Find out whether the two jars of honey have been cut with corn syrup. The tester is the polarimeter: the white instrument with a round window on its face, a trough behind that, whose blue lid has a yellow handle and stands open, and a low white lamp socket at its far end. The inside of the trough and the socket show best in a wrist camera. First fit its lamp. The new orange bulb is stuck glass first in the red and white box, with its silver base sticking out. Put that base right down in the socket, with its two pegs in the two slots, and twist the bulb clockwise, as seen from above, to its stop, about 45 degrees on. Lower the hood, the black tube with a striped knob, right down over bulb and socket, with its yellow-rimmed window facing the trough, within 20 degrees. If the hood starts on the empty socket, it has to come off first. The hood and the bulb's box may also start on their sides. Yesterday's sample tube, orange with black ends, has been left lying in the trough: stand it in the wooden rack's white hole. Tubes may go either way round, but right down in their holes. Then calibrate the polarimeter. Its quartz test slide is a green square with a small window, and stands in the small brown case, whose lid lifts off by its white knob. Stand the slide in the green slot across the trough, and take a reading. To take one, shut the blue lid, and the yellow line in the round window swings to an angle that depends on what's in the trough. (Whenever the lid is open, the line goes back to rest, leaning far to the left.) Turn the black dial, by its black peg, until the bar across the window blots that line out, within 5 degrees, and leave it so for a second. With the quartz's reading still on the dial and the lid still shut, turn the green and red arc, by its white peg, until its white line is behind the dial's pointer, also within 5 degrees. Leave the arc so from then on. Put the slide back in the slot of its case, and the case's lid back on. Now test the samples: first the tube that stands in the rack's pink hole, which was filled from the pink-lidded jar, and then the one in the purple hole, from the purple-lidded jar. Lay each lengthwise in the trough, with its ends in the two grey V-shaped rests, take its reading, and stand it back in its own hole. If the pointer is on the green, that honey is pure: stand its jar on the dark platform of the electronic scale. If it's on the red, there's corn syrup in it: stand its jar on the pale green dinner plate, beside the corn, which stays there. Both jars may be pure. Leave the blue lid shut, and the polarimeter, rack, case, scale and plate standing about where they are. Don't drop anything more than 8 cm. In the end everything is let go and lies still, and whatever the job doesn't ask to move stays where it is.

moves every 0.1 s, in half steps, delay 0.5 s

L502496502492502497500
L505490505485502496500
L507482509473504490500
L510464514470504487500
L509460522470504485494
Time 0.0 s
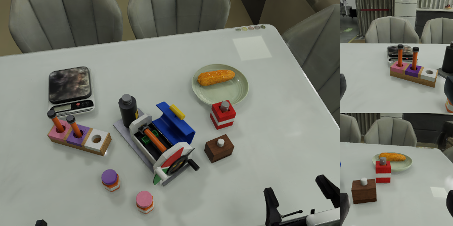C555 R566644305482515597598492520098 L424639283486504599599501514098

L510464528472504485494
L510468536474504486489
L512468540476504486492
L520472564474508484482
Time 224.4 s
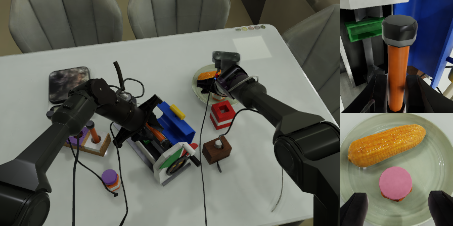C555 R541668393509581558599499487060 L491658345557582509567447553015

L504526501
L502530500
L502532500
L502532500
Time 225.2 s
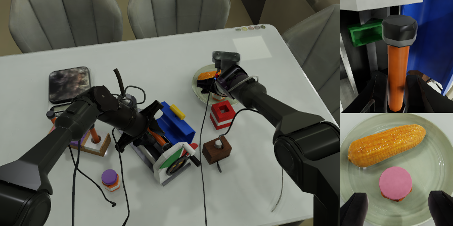C555 R541668393509581558599499487060 L492662345557581510566447553015

L502534500
L502532500
L502532498
L502534498
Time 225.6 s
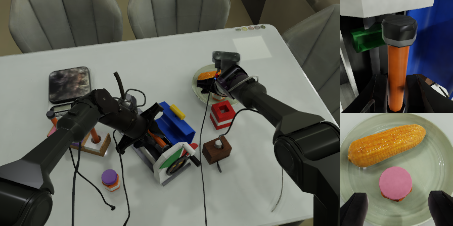C555 R541668393509581558599499487060 L492665345557581510566447553015

L502530498
L502524498
L500520498
L501518496
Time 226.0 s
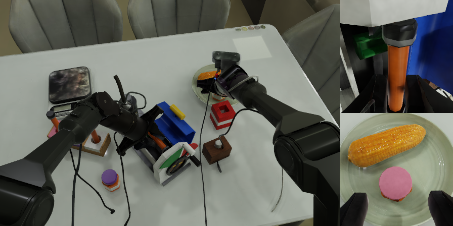C555 R541668393509581558599499487060 L492667345558581510566446553015

L501518496
L500516498
L502514498
L502508498
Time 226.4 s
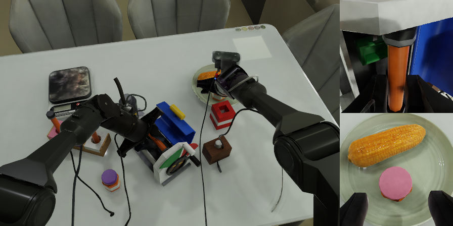C555 R541668393509581558599499487060 L492669345558581510566446553015

L500506498
L500506498
L500506498
L500506498
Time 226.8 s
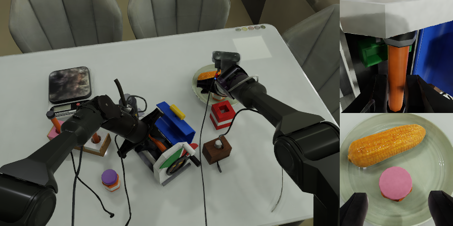C555 R541668393509581558599499487060 L492670345557581510566447553015

L500506498
L500506498
L500500500
hold
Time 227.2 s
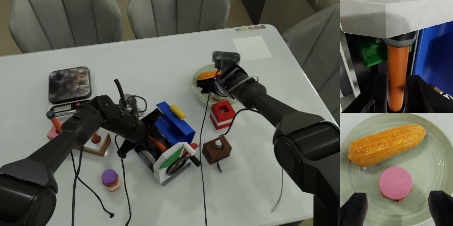C555 R541668393509581558599499487060 L492670345557581510566447553015

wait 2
R503490492496498499500 L500500500500500500515
R507480483496496499500 L500500500500500500515
R515448460492490499500 L500500500500500500511
R522420441492484501500 L498494502
R531396420492478501500 L488480502
R539386409491474503500 L480470499
R539388407493472503500 L466448495
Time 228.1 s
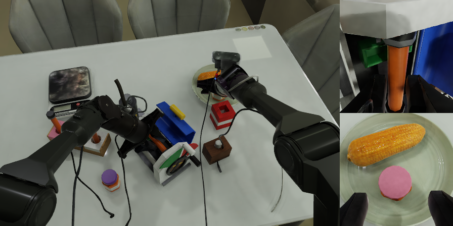C555 R541668392509581558599498487060 L492671345557581510566447553023

R535394408497468504500 L453430492
R527414421499472504500 L452422494512512504507
R519434434502474502500 L460420498523522508507
R511462457500482502500 L483422505546544515517
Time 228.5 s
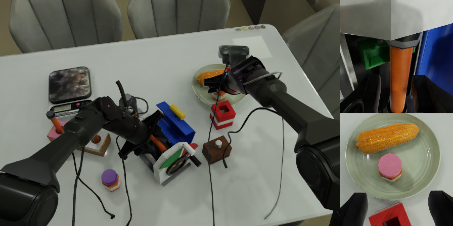C555 R545651380502583555600498499060 L492671345557582509567447553029

R504484474499488504500 L502426511564562520514
R499502492497494504500 L518434517575574526519
R496514501495496505500 L529440519578580529514
R495518505495498505500 L535444524582582533507
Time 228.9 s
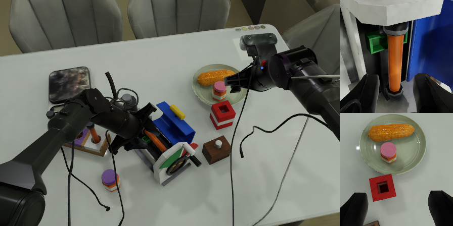C555 R550633367493583556599499514060 L487662344557582510568446550033

R495518507495500505500 L536444530584580534500
R494518509497500506500 L537446534584576534500
R494518509497500506500 L539448537582572533500
R494518509 L538462539570558529500
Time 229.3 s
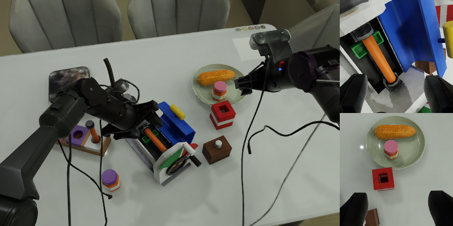C555 R552626362490582557598498521060 L487652346553583517583445506058

R494514509 L538474540561548526500
R497512508 L530490539542528517500
R499506506 L521500536529514511500
L509496530520504503500
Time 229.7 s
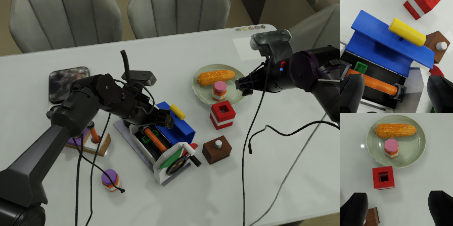C555 R552627361489582556598498521060 L494647348550583526579469448062

L504486525516500501500
L500478522514498498500
L499478520512498498500
L499478520512498498500
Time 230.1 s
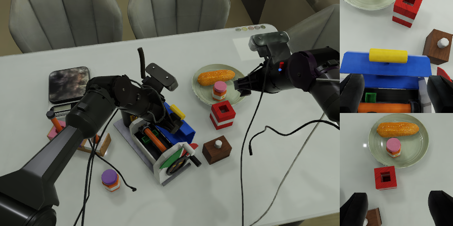C555 R552628362488582555598500521060 L500646352548581533563494423062

L499478520512498498500
L499480518511498498500
L498486512506498499500
L497492506
